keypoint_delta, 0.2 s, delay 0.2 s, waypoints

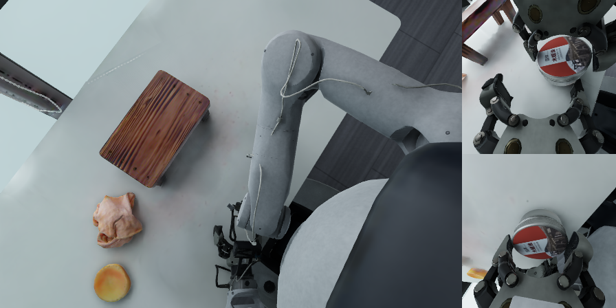R 69 886 -31, 0 100 2, 95 1 -30, 105. L 23 884 -71, -6 36 93, 96 26 -4, 121. Camera 917, 0 99 15, 100 0 0

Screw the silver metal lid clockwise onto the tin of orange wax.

R500499496530501500470499493 L501499501500499499499499500
